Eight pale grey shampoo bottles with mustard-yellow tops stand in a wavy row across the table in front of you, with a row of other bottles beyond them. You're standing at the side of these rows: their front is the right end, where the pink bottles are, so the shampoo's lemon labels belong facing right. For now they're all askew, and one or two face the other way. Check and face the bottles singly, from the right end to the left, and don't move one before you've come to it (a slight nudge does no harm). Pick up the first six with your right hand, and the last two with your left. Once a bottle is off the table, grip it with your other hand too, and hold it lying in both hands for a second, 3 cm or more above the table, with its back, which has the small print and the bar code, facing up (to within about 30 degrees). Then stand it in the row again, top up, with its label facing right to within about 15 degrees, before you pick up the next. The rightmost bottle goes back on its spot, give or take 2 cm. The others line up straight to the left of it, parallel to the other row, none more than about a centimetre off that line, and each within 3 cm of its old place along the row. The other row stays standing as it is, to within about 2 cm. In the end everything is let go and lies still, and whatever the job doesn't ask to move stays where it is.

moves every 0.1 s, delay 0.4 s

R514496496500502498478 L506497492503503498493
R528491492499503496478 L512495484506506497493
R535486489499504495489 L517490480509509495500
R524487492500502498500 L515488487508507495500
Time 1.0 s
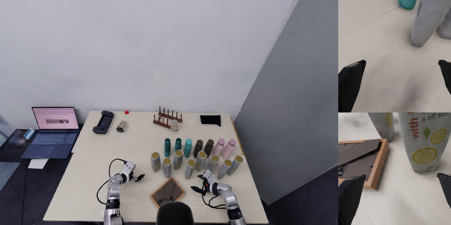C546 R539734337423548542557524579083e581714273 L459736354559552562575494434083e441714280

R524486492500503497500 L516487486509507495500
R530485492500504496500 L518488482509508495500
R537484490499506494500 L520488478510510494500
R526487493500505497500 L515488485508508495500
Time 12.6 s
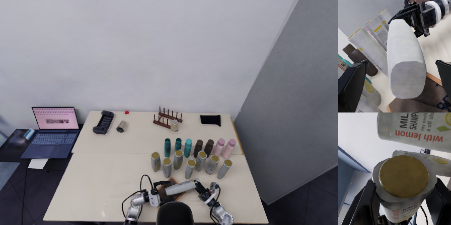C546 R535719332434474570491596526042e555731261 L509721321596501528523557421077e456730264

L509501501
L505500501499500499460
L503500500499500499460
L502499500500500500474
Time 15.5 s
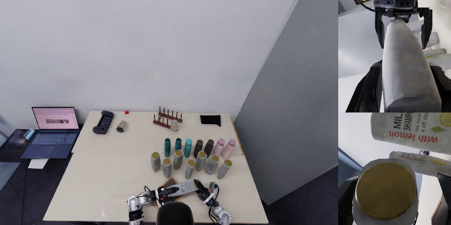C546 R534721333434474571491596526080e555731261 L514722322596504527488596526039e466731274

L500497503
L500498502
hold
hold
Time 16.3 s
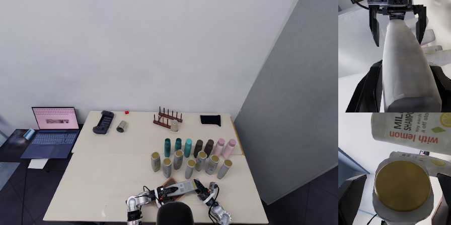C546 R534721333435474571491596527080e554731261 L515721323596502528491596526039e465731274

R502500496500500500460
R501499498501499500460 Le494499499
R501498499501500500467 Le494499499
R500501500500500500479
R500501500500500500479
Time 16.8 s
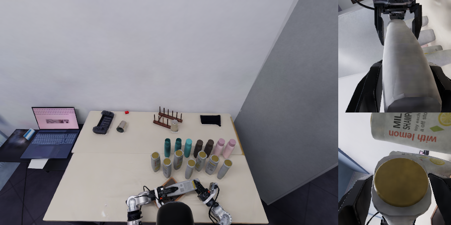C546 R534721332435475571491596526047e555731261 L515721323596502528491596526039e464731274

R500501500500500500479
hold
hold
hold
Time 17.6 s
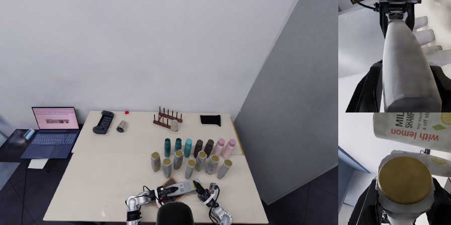C546 R534721332434474571491596527036e555731260 L515721323596502527490596526039e463731273

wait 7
L500499500500500500538
L500500500500500500538
L500503501500500502528
R500496499 L500507501499499504509
R500494499 L500508501499499504500
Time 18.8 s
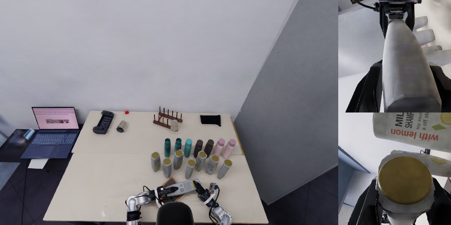C546 R534721332435473571491596528036e555731260 L515720323596500527492596527048e463731273

R500494499 L499507501499499503500
R500495500 L499506500
R500496500 L485504496
R500497500 L471503492
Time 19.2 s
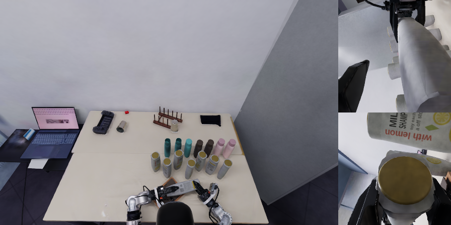C546 R534722332434476571492596525036e555731260 L515719323596499527493596528076e463730273

R500497500 L473499492
R507489498503500495490 L472496491e469491489
R513480496505501490490 L467497489e465487486
R517475495507502487490 L462498488
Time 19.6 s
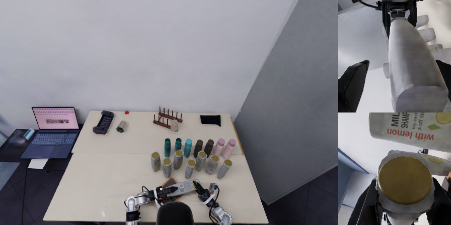C546 R535722332434475571492596526036e555731260 L510722322596503528490596527076e460730272

R512482496505501492490 L476495492
R518485500505503488490 L479500494500499500500
R527485504505504483490 L481502493500498501500e482489486
R535483507506506479490 L485503495e482488486
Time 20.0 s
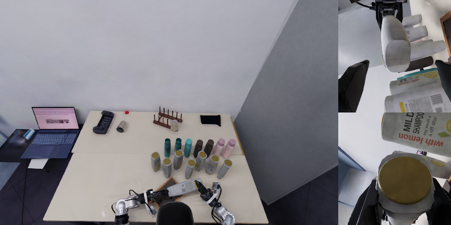C546 R538716331432477570501595532036e559730261 L499721318596501527491596526076e450727268

R537484509505507479490 L494500499
R540486510503509480490 L500498501
R543486510502510479490
R532492507501509487490e521483498 L498500500e490492496
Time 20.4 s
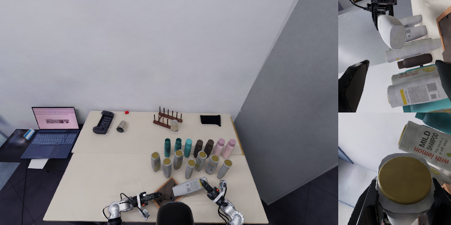C546 R546710332430485570519590539036e567726263 L492722315596503528490596526076e445724265

R533492506501509487490e520482496 L498500500e489490495
R537488506503509485490 L499498500
R534488507502509487490 L500497501
R537488506503510487490
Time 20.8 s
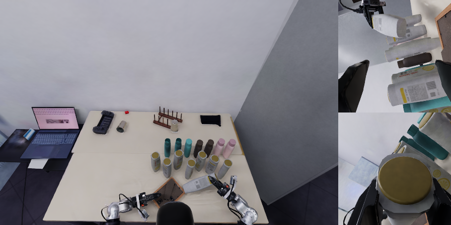C546 R557705334432499574543581541036e577720265 L492722315596503529490596526076e443722263

R541485504503509485490
R540486505503509485490
R541486504502510486490 Le494494498
R544484504503510484490e514471492 Le494494498
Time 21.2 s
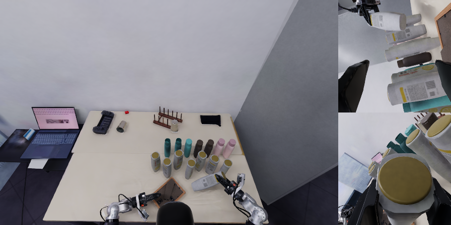C546 R565702335436507577556573540036e584713264 L492722315596502529490596527076e441721263

R543484504503511485490e512472493
R543483505503511484490
R544481506503510483490
R540483506503510484490
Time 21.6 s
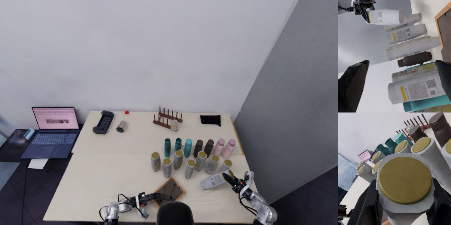C546 R576698335443517580571560538036e588705264 L492722315596502529490596527076e440720262

R540486509503511483490
R541488513501512481490
R543493523501515477490
R539500529501516477490
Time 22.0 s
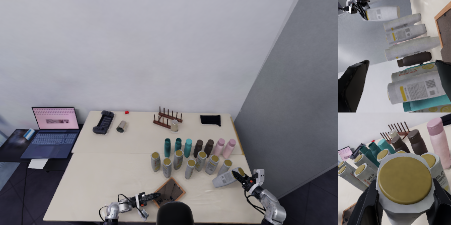C546 R588693337452525584583545533036e592695263 L492722315596502529490596527076e440719262

R531511533499516480490
R526515534499516481490
R521516532499515484490
R519510521500512488490
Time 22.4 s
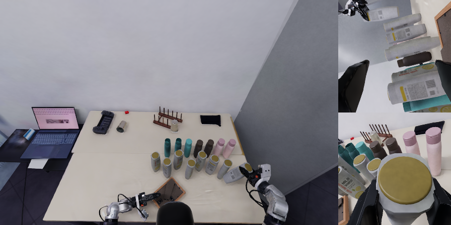C546 R597693344467533588593527525036e592690267 L492722315596502529490596527076e439719262

R517508516499511490490
R516506514500510491490
R515504515501510492490
R516502512501510493490
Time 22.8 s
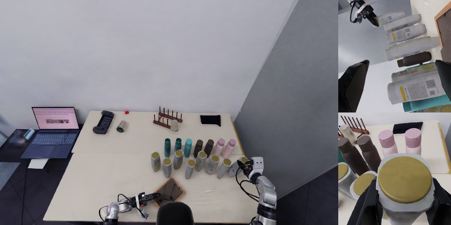C546 R599700355482541590598513514036e591691273 L492722315596502529490596527076e439719262

R517498510501509493490
R517496508502508494490
R517495507502508494490
R516494506503508494490
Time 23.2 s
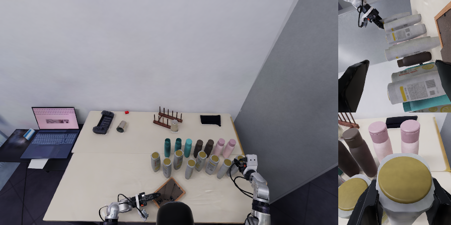C546 R599706359488545589599509508036e590692277 L492722315596502529490596527076e439719262

R516492506503507494490
R516492507503507494490
R516490506503507495490
R516489503503506495490
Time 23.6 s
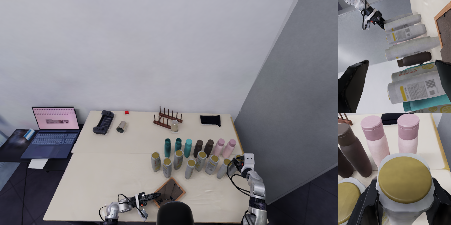C546 R599709362492547588600507505036e589694280 L492722315596502529490596527076e439719262

R517488501504506495490
R516487501504505495490
R516486501504505496490
R516485501504505496490
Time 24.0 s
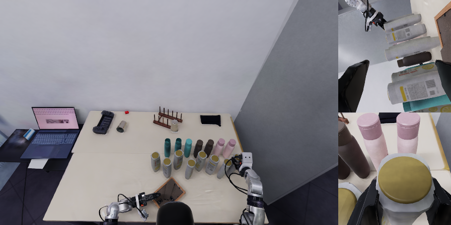C546 R599710363494548588600506504036e588694281 L492722315596502529490596527076e439719262

R513487500504505497490
R508491500503503498490
R503495500
hold
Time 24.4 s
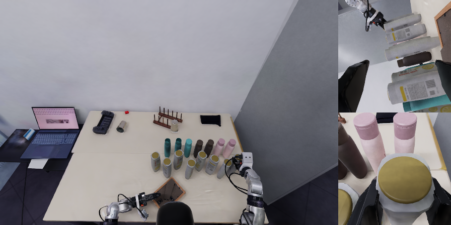C546 R601710363497547588600504502036e588694281 L492722315596502529490596527076e439719262

hold
hold
hold
hold
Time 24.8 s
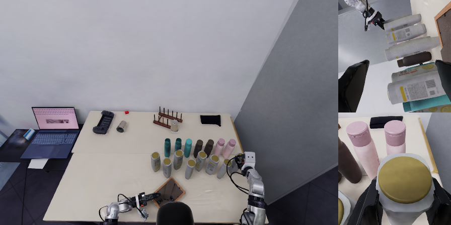C546 R603707364500545589600502499036e588694281 L492722315596502529490596527076e439719262

R500511499
R500521499501500501490
R500521500
R499513501
R500505502
R500506500
R500505500500500500517
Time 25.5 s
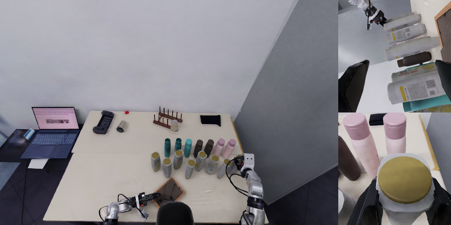C546 R603713363500545589600503499036e588696280 L492722315596502529490596527076e439719262

R500505500500500500517
R500504500500500501512
R499509498497500501500
R499510498497500501500
